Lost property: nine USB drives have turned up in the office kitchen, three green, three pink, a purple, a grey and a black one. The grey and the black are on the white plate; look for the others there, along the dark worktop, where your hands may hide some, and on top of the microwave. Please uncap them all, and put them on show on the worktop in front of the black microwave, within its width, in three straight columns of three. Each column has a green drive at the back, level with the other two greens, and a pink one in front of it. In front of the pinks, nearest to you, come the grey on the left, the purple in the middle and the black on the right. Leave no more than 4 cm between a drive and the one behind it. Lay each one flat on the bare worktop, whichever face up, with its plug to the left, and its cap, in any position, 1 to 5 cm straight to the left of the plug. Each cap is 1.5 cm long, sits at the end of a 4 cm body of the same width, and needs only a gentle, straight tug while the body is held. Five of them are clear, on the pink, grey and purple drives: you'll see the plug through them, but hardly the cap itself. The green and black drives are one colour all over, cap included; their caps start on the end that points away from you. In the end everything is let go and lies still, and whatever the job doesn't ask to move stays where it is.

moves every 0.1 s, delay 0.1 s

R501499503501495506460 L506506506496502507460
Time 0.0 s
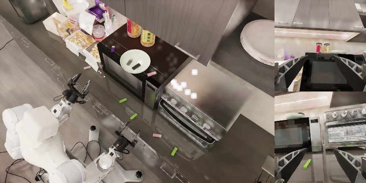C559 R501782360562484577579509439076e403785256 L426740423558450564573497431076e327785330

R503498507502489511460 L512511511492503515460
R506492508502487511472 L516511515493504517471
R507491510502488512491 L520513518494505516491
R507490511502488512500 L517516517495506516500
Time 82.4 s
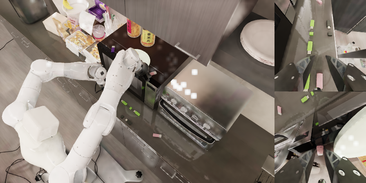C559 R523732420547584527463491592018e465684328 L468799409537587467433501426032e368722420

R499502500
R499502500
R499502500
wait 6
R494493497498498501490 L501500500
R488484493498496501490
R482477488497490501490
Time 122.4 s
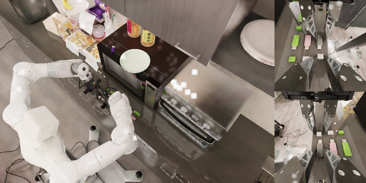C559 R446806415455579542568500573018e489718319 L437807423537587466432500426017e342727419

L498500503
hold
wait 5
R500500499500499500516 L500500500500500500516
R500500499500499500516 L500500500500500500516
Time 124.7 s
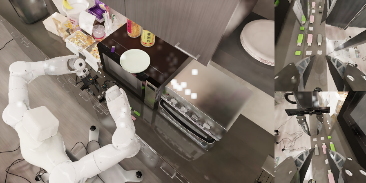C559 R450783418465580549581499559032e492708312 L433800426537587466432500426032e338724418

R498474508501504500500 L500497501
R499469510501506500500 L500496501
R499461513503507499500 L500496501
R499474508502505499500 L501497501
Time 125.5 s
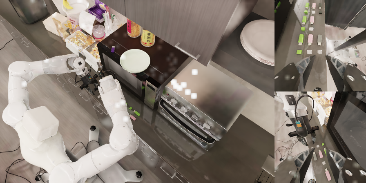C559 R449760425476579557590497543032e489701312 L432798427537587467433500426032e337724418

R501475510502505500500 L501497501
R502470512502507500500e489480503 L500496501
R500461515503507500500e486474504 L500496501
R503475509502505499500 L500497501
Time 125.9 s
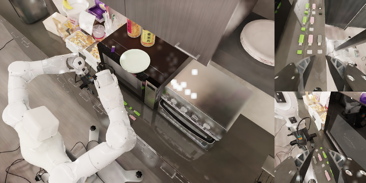C559 R449748430480577561593496535032e486696314 L432797427537587467433500426032e337724418

R504477511502505500500 L501497500
R504472515502507501500 L501497501
R503463519504508500500e482479506 L500496501
R502475512503505500500e485479503 L500497501
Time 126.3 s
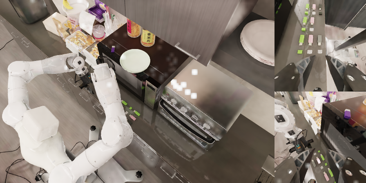C559 R450738435485575564596496527032e482690317 L432796427537587466433500426032e337723418

R507479514502505499500 L500497501
R509477519502508501500 L500497500
R508473521504508501500 L500496501
R511478524505509501500 L500496501
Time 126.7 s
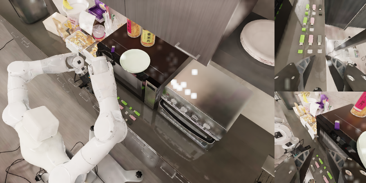C559 R453730442491573568598496517032e475686320 L431795427537587466433500426032e337723417

R514484527505511502500e482495514 L500495501
R514491527505510502500e484499515 L500496501
R518496522504509500500 L501496501
R514500518503507502500 L500497500
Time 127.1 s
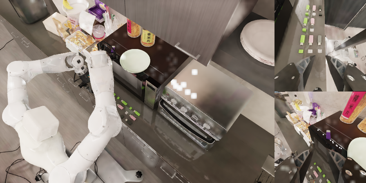C559 R459725453500568574600497503032e470685325 L431794427537587466432500426032e336723417

R508501510502504501500 L501497501
R507501508502503501500 L501498501
R506502509502504501500 L501498501
R506503509502504501500 L501498500
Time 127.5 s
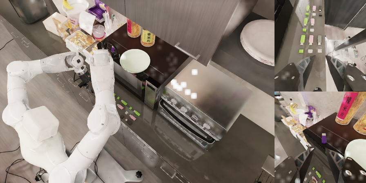C559 R462726457504565575600498497032e469688328 L431794428537587467433500426032e336723417

R505502507502502501500 L501498500
R506501506501502501500e495499503 L501498500
R505501506501503501500e494498503 L501498500
R504499506502503500500 L501498500
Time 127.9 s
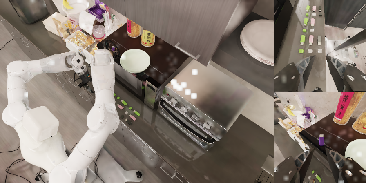C559 R464727460505564577600500493032e467689330 L431793428537587467433500426032e336723417

R506499505 L500498500
R503500503
hold
hold
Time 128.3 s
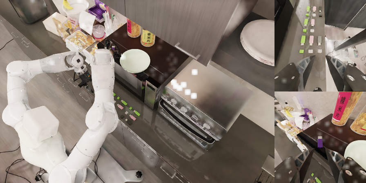C559 R465727461507563577600500492032e466690332 L431793428537587467433500426032e336722417

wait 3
R502506508500499500500
R503511515500497500500
R503512514
R504507510
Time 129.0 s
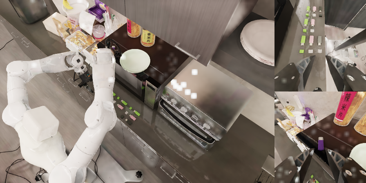C559 R465730465504563577600500495032e464692335 L431793428537587467433500426032e336722417

R502504507
R501504504
R501503502500500500467
R500502501500500500468
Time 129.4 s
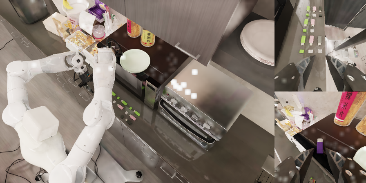C559 R466731467504563578600500495018e462695337 L431793428537587467433500426032e336722417

R501502500500500500482
R501502499500500500483
R500502499500500500483
R500497498
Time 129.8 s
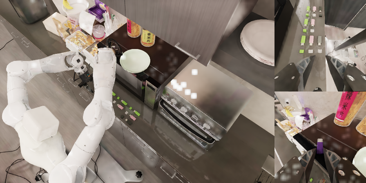C559 R466731467504562578600500495018e462694337 L431793428537587467433500426032e336722417

R500491497
R500482491
R499475485
R499483490
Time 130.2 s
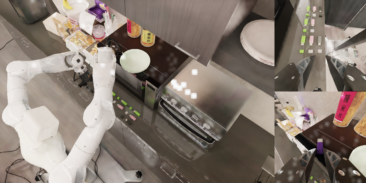C559 R466726464505563578600500494018e463692335 L431793428537587467433500426032e336722417

R497494497
R498500499
hold
hold
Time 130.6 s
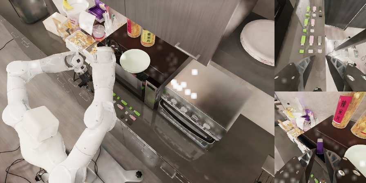C559 R466724463504563578600500495018e464690333 L431793428537587467433500426032e336722417

hold
hold
R499498500
hold
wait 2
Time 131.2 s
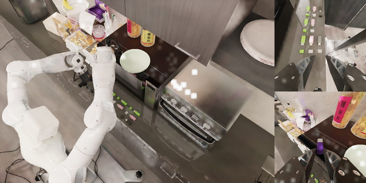C559 R466724463504563578600500495018e465689331 L431793428537587467433500426032e336722417

hold
R496498491499498500490 L502500498
R491496481498495500490 L504500497
R489495474498493499490 L506500495
R486497470497492499490 L507500493
R486501468497492500490 L508500492
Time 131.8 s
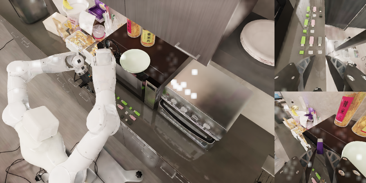C559 R462723453498565576600499503018e470685324 L433793426537587467433500426032e337722418

R488504468498492500490 L509500492
R492510469499493499490 L510501491
R493514470498493499490 L510501491
R496519471498492500490 L509500491
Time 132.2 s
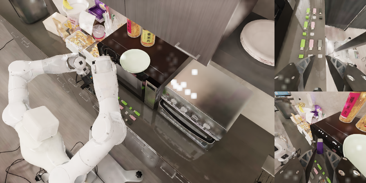C559 R458726440491567574599499513018e478682314 L436793423537587467433500426032e339723418

R500521472498492500490 L509500491
R503525474498493500490 L509501491
R502527476498493500490 L509501491
R504530476498493500490 L509500491
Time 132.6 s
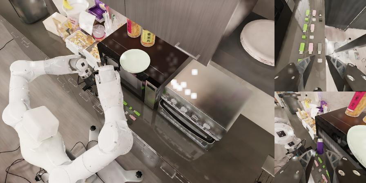C559 R459734430483568571597499524018e484684305 L440793420537587467433500426032e341723419

R504530477499493500490 L510501491
R505531478498493501490 L510501491
R504531479498493501490 L509501491
R506531480499493501490 L509501491
